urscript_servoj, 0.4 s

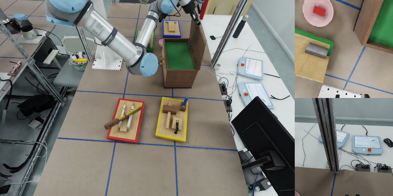R joints 54 -32 97 -96 94 52, 714 -106 461, 64 5 -76, 7 -100 0, 14. L joints -53 -147 -101 -41 -145 -59, 456 104 363, -34 -14 -93, 34 -94 2, 42. Camera 415 -1131 1006, -2 57 -82, 100 5 1
servoj([0.9422, -0.5558, 1.6890, -1.6704, 1.6446, 0.9060]) # right
rq_move(216) # right
servoj([-0.9236, -2.5741, -1.7702, -0.7234, -2.5257, -1.0264]) # left
rq_move(134) # left

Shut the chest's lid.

servoj([0.9059, -0.5948, 1.7776, -1.7190, 1.6133, 0.9249]) # right
rq_move(254) # right
